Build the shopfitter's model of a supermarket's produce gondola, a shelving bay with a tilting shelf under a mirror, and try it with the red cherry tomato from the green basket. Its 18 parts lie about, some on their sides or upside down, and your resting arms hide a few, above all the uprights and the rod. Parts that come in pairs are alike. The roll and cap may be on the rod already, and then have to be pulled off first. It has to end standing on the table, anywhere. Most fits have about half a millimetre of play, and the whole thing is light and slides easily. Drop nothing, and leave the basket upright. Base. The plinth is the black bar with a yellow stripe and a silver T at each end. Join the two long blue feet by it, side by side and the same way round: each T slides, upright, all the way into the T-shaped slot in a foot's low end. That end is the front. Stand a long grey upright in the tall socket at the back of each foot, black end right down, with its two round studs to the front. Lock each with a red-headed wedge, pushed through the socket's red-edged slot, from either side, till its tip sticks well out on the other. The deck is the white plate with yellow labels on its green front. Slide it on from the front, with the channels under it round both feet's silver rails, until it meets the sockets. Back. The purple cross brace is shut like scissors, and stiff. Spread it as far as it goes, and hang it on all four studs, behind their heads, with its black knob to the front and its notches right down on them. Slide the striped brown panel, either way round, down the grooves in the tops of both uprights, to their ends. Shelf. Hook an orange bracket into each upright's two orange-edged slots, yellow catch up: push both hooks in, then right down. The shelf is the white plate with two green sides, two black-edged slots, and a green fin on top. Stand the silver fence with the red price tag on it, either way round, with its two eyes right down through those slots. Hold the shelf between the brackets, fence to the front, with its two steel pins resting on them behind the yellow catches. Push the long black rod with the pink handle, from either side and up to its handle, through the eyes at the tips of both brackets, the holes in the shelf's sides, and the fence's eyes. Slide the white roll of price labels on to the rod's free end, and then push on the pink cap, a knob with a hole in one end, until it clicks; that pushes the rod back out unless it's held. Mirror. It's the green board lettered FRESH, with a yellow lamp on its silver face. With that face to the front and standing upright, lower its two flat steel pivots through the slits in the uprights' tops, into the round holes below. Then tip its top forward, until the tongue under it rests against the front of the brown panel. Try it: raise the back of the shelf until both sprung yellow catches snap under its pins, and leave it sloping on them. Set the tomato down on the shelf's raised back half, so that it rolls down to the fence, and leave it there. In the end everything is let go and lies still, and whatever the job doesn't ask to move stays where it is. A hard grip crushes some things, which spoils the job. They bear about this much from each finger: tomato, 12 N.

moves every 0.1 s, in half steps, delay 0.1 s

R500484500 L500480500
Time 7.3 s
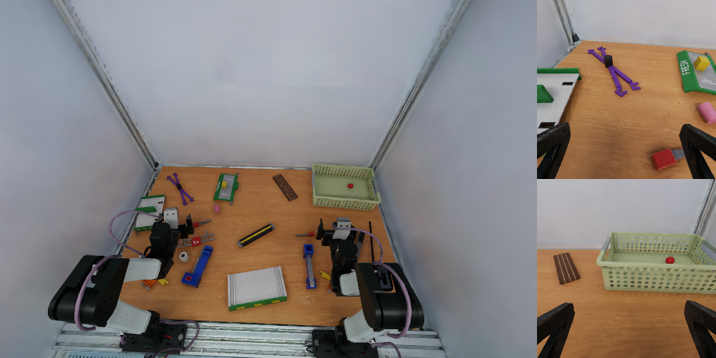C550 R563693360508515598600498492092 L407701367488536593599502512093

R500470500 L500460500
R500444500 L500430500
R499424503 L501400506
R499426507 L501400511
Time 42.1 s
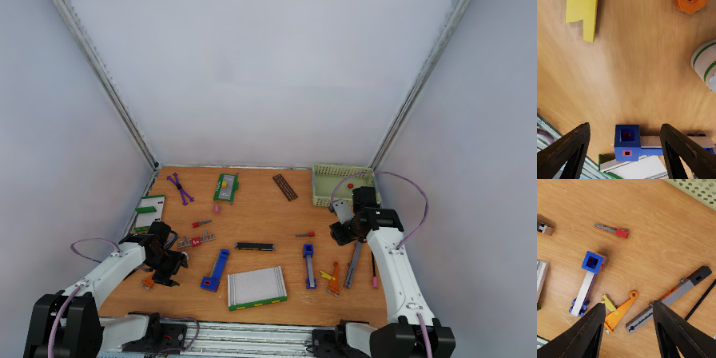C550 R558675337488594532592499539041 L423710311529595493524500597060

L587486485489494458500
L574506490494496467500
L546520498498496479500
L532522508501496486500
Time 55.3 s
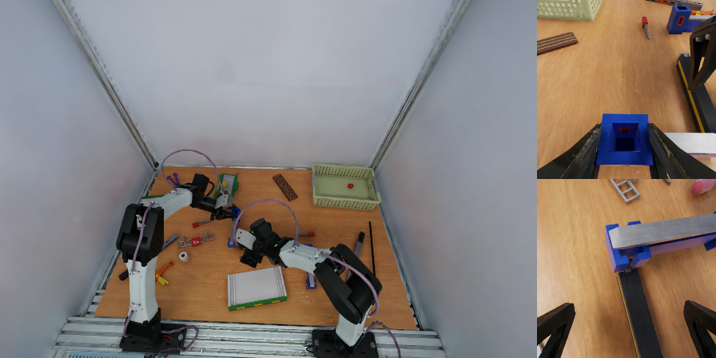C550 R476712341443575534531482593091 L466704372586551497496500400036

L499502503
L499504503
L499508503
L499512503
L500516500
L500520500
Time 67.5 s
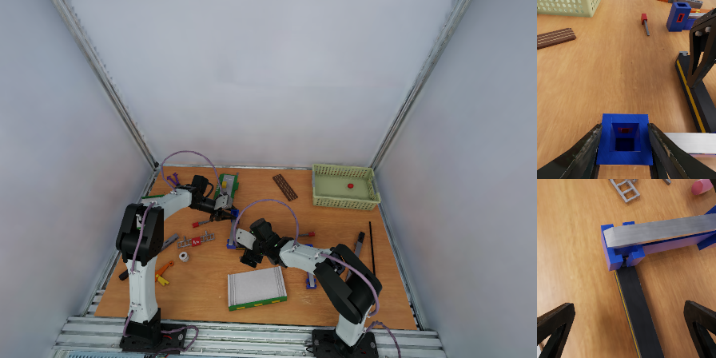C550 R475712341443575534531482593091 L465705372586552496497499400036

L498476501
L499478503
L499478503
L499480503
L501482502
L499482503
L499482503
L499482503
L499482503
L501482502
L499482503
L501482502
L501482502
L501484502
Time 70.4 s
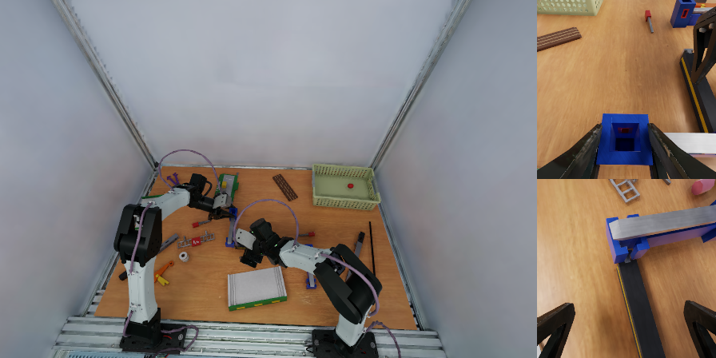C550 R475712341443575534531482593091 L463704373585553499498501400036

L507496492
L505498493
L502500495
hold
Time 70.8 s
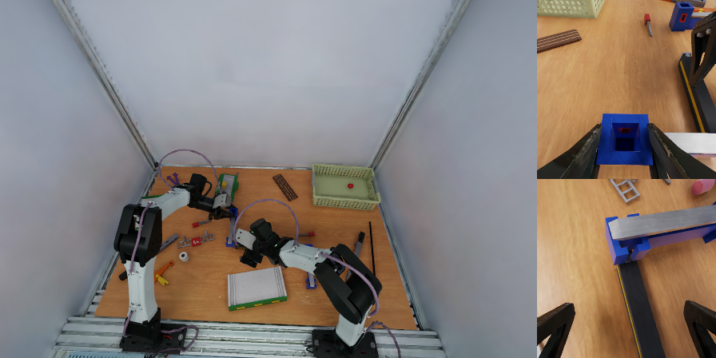C550 R475712341443575534531482593091 L464703373586552498498501400036

hold
hold
hold
hold
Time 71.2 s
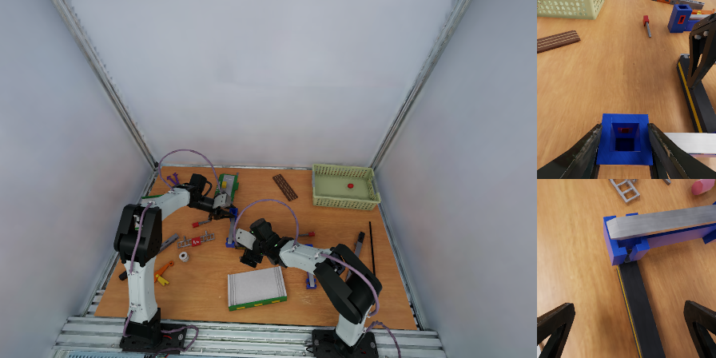C550 R475712341443575534531482593091 L464703372586551498498500400036

hold
hold
L498500505
L497498511500502500490
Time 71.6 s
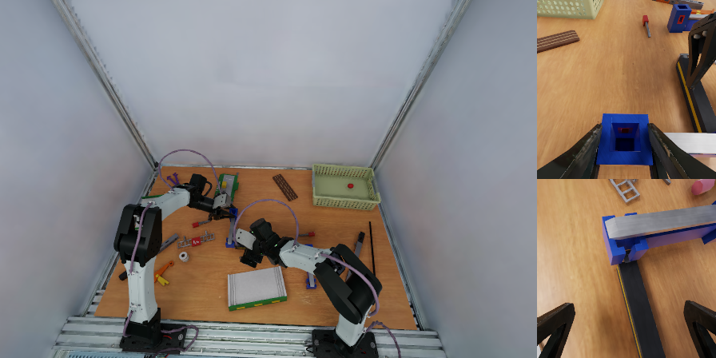C550 R475712341443575534531482593091 L464703372586551498497500400036

L497500511
L499502512
L500510509
L500516504
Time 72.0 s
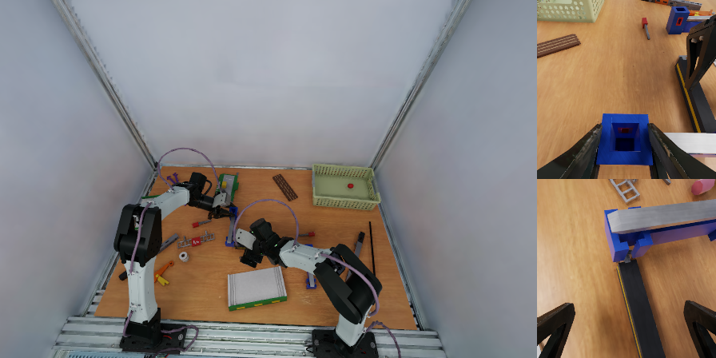C550 R475712341443575534531482593091 L464701373586551497496501400036

L499516507
L499516507
L499516507
L499514507
L499514507
L500510504
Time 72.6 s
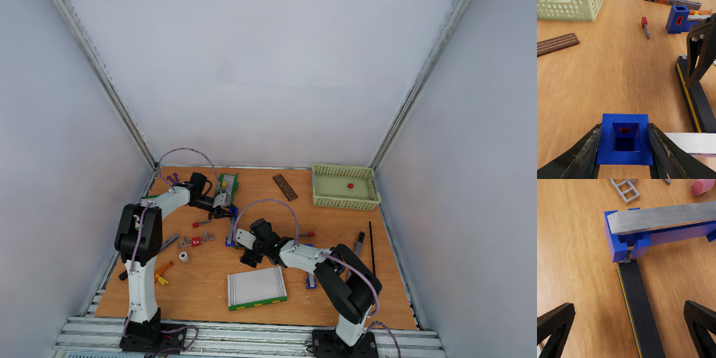C550 R475712341443575534531482593091 L464703373586551497496500400036

L499506503
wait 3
L496498502
L494500501
L494502501
L494504501
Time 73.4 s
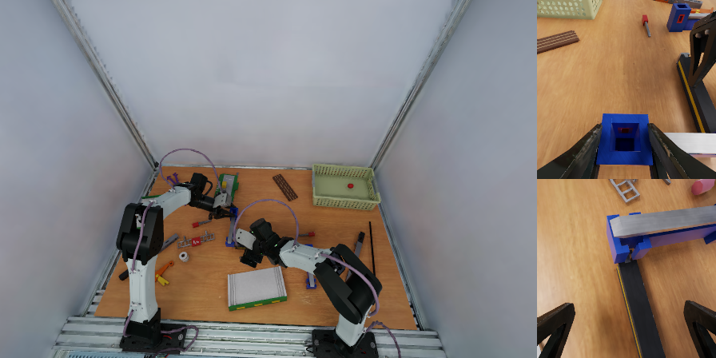C550 R475712341443575534531482593091 L464703373586551496496500400036

L496508500
L496512500
L496516500
L496518500
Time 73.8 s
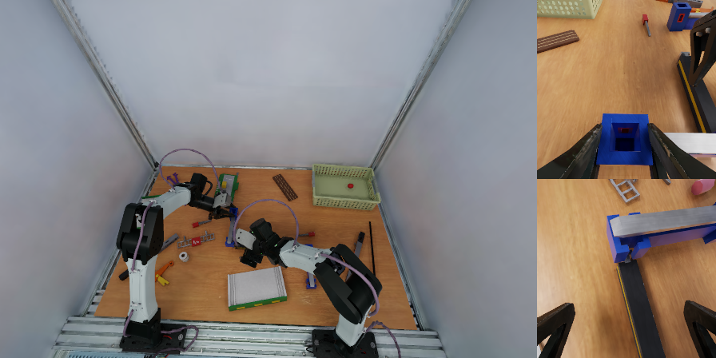C550 R475712341443575534531482593091 L464704373586551496496500400036

L496514500
L496512500
L497510499
L497510499
L497510499
L497510499
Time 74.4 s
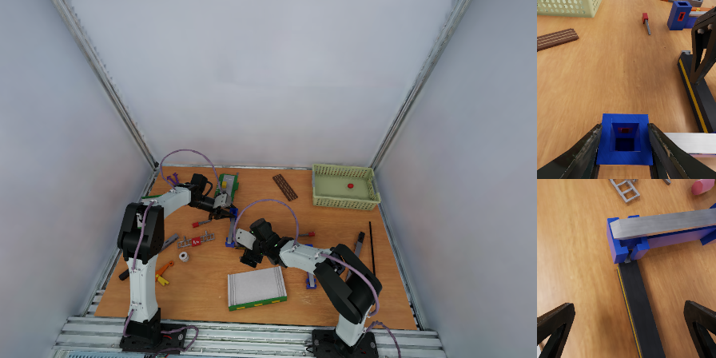C550 R475712341443575534531482593091 L464705373586551496496500400036

L496510497
L496510497
L496510497
L496508497
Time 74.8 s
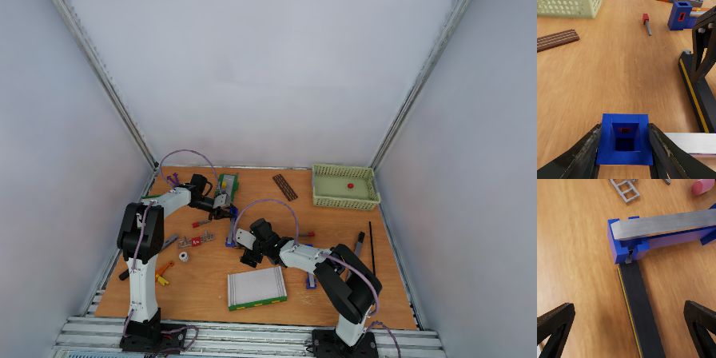C550 R475712341443575534531482593091 L464705373586551497496500400036

L497504499
L497504499
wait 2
L500512500
L502520499
L502524499
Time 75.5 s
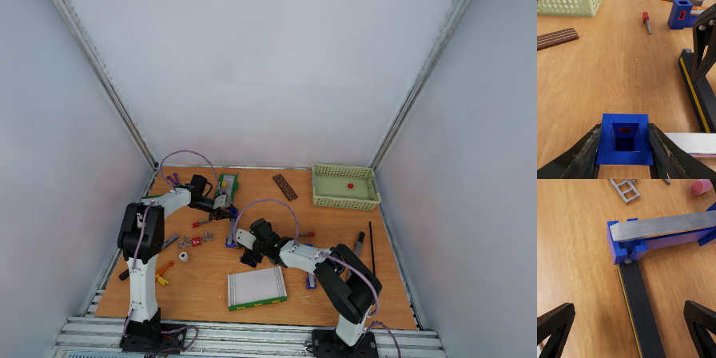C550 R475712341443575534531482593091 L464706373586551496496500400036

L503526501
L504522503
L505520504
L505520502
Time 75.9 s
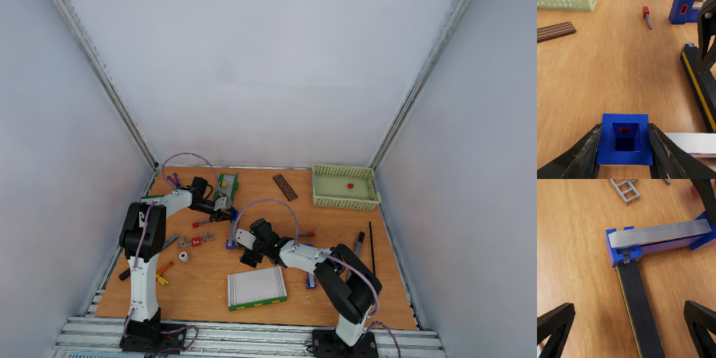C550 R475712341443575534531482593091 L464710373586551496496500400036

L505514502
L504510500
L504506503
L503506501
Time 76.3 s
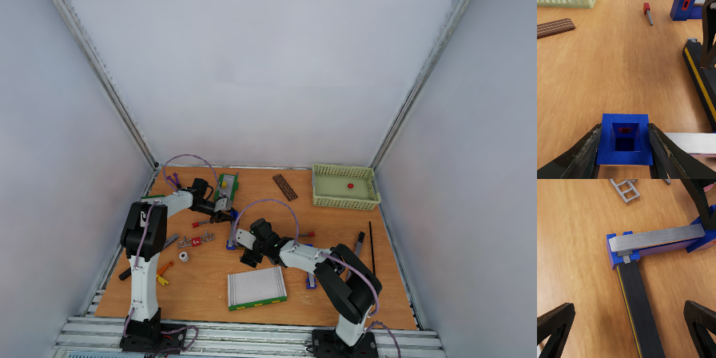C550 R475712341443575534531482593091 L464711373586551496496500400036

L504504500
L504502500
L505502502
L504502500
L504502500
L505502502
L504502500
L503502501
L503502501
hold
L503502501501500502522
L500502500501500502522
L498502501501500502521
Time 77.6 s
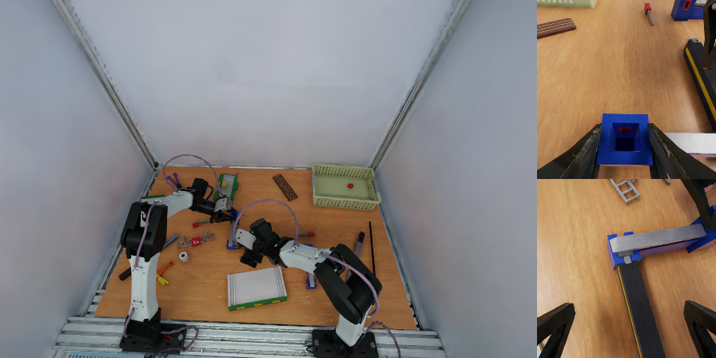C550 R475712341443575534531482593091 L464711374586551497496500400045

L497502499
L496502497
hold
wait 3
R522492507496512497500 L488496499
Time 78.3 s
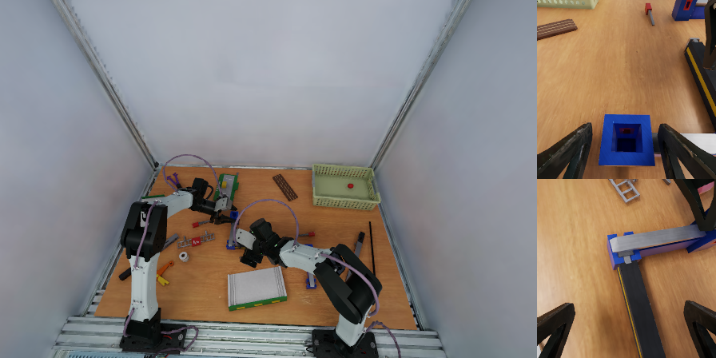C550 R475712341443575534531482593091 L464711374586551497496500400056

R543486513491522496500 L479490500
R592468519484544491460 L467480502
R635452523476564485460 L455470506
R671442510472578481463 L450464513
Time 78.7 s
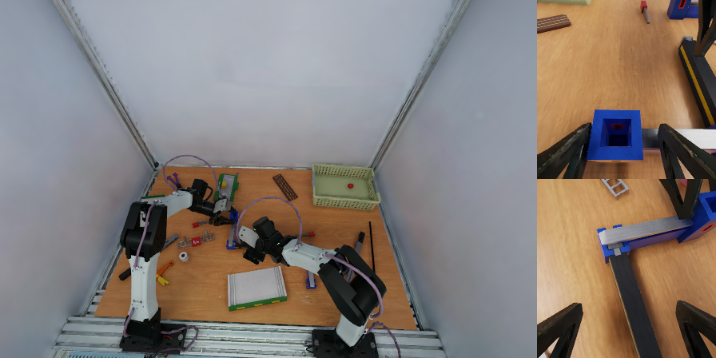C550 R483708344449577538543485589053 L461711372586552495495497400056

R690444494468586479489 L453460514506500499500
R694458464463590477493 L462456505502496504500
R694468444458592477500 L467452497497490511500
R675494407453594484500 L452434483486474525500
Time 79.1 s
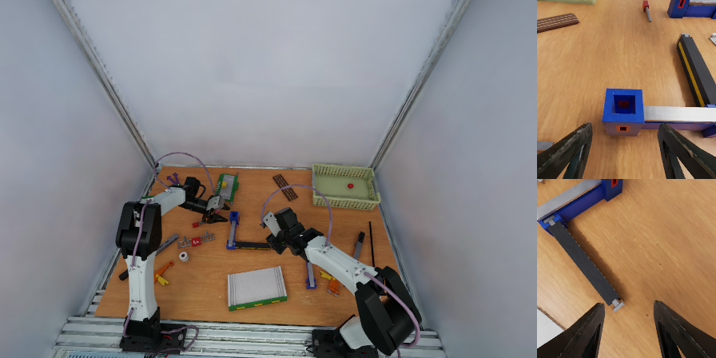C550 R506698345467583546571490570042 L456709373585552496497497400056

R654516377450596491500 L435412471481460540500
R632542352450598495500 L409400453473442551500
R623566336446598497500 L396400445467430556500
R601580367453582493500 L384418431464418556500
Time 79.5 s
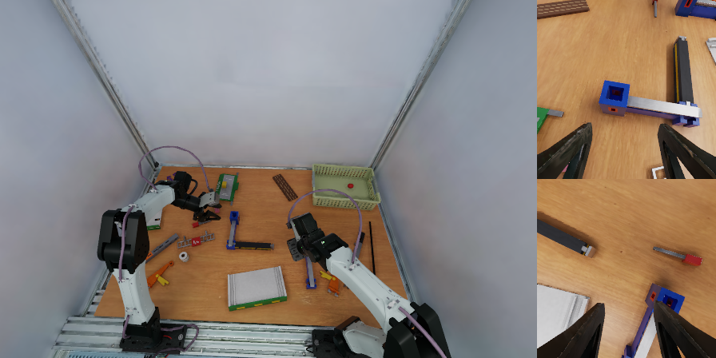C550 R529696329487591539596501530042 L446693367573568507517492402056

R579580398462566493500 L378434420462412557500
R554568439475544491500 L374448409465404553500
R538558461482528492500 L371450403470400550500
R526536477489516492500 L376460403476402545500
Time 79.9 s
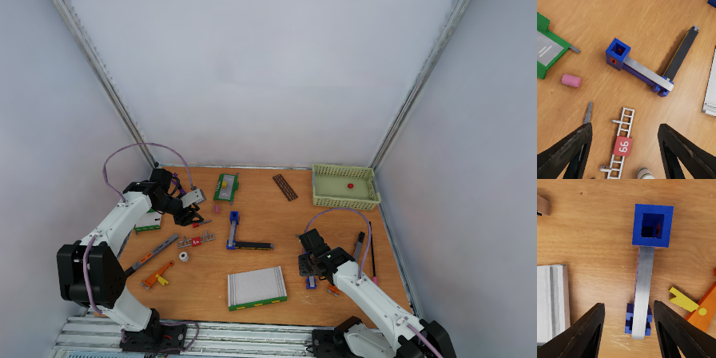C550 R536704319495596529600503507042 L433682356551584520551489415056

R520526487492510493500 L380464408483406541500
R517520489494508492500 L403480429487422532500
R517518489494506492500 L422490447490438524500
R518520486493504490500 L446502472492458515500
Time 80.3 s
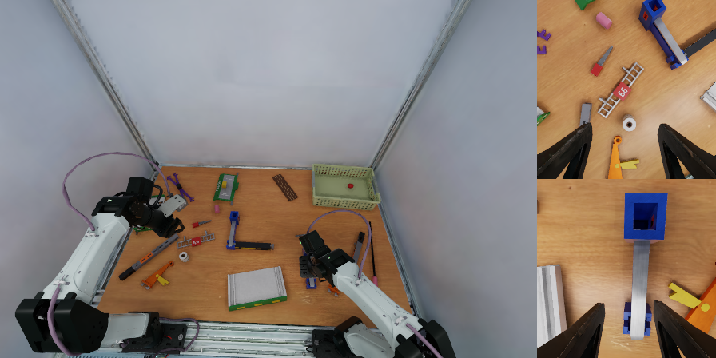C550 R536706318495596528600504503042 L419675343526592530581497442056

R518520486493504490500 L465508489494472510500
R517518484493504490500 L478508498497484506500
R512512489494502494500 L483504502500488504500
R507506492 L487502505500492504500
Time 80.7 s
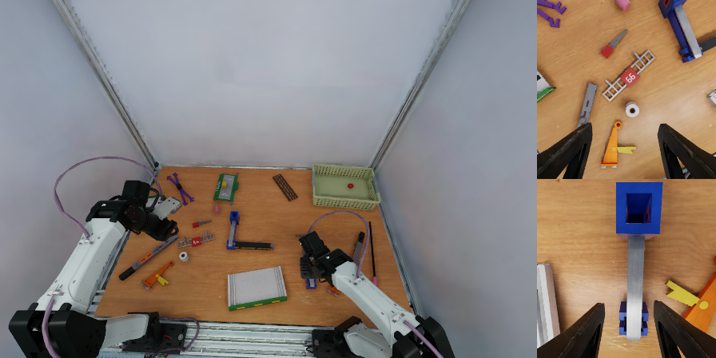C550 R538708317498596526600501501042 L415675340518594530587499451056

R505502493 L488502504502492504500
R503502494 L491500505501494502500
R502502495 L493500504
L496498505
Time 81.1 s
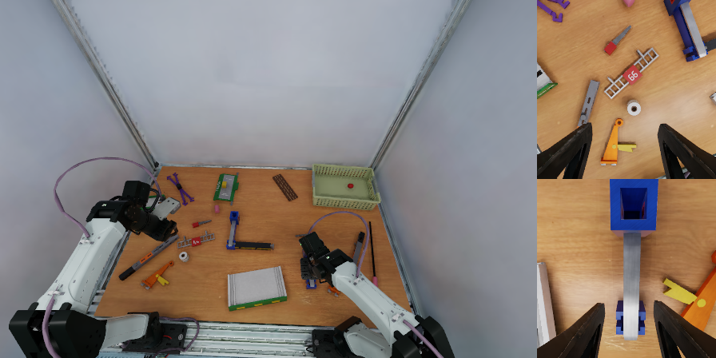C550 R538708317500597526600500501042 L414675339516594529589499454056

L498498505
L500498504
L500498504
L500498504
L500498504
L502498504
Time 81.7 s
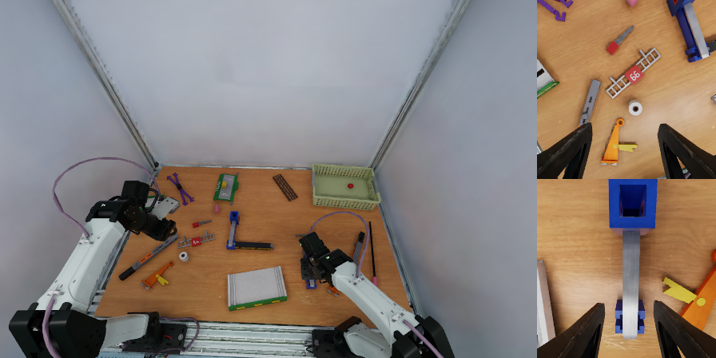C550 R539708316500597525600500501042 L413675340515594530589499455056

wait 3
R500514504
R500526509
R500534513
R498522517
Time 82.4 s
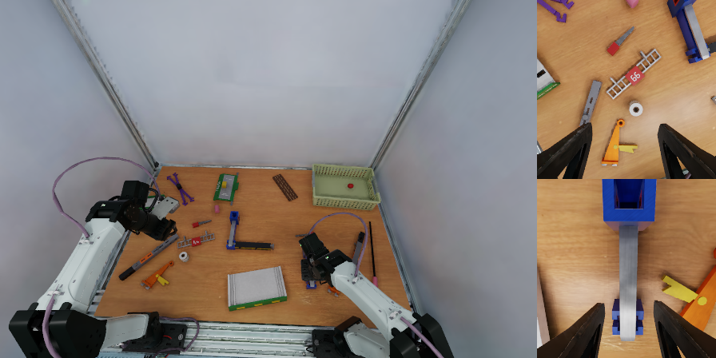C550 R540712315502598522600498500042 L413675340515594530589500455056

R492514523506500503500
R490508524509500504500
R492512523506500503500
R494516519506500503500
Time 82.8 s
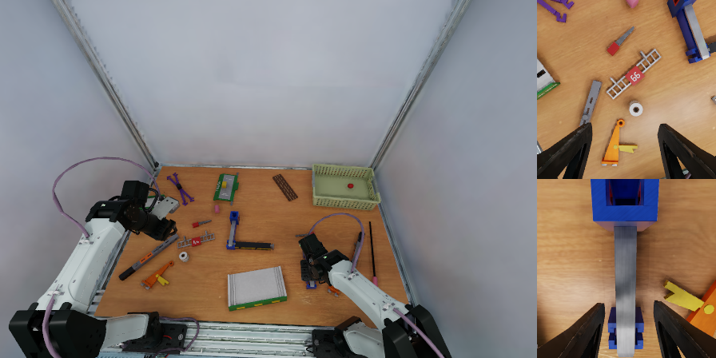C550 R540715316502597522600498500042 L413675340515594530589500455056

R495514521506500503500
R493514522506500503500
R493508522506500503500
R493502520506498503500
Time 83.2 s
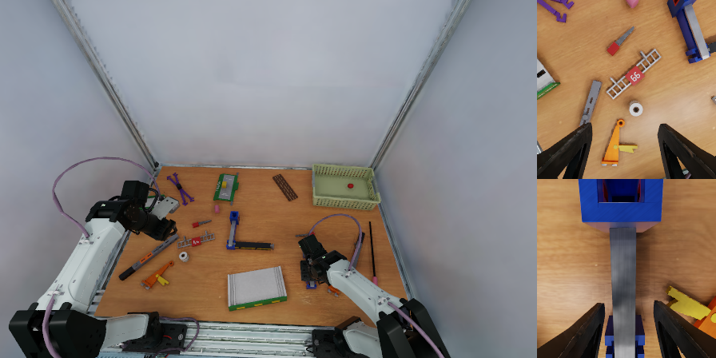C550 R540717317502597522600498499042 L413675340515594530589500455056

R495498516506498503500
R494498514506498503500
R495498512506498503500
R494498510505498504500
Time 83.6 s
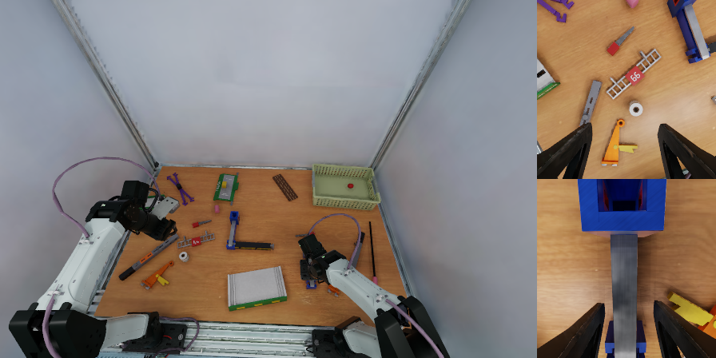C550 R540718318502597523600498500042 L413675340515594530589500455056

R494496510
R495496507
R496496505
R495496503
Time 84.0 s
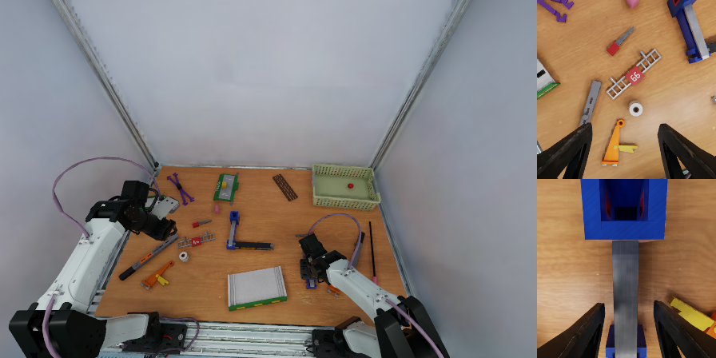C550 R539718319501597525600499500042 L413675340516594530589500455056

R496498502
R498498501
hold
hold
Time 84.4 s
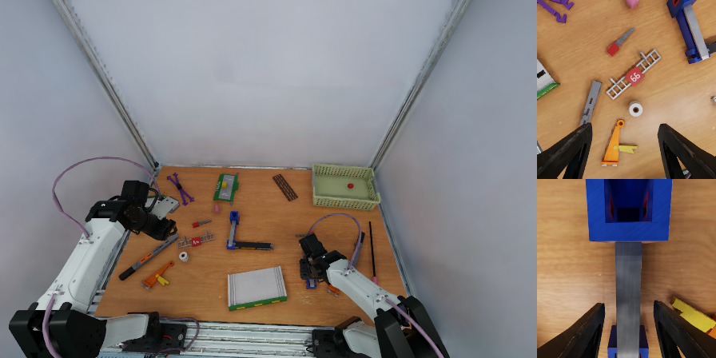C550 R539718319500597525600500500042 L413675340516594530589500455056

hold
R500498500502500499460
R501498502502500499460
R501498502502502499474
R501498502502502499484
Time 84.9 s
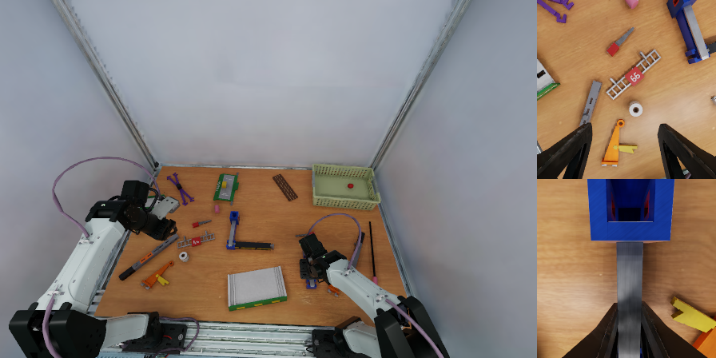C550 R539718319500597524600500500016 L413675340516594530589500455056

R501498502502500499484
R501498502502500499484
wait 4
R501486502 L520506512504508500500
R501472502 L540510524511516499500
R503454501 L584520543521532498536
R500438504 L621532556531546495536
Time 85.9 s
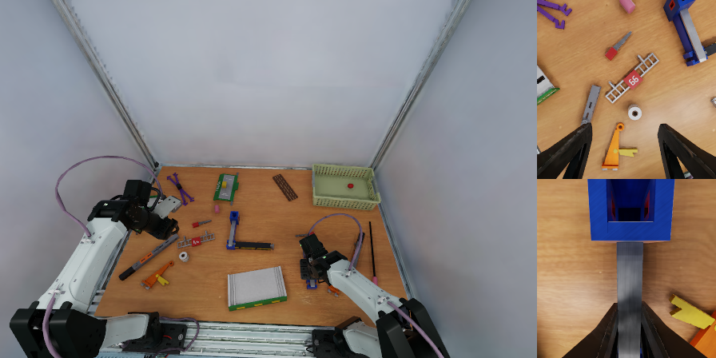C550 R540717318500597524600500500016 L418675343518593533586501450068

R497430511 L653546552534556491524
R494432514 L668550551536560487500
R485444526 L668562539533562478500
R474454541499502498490 L667574528528564471500
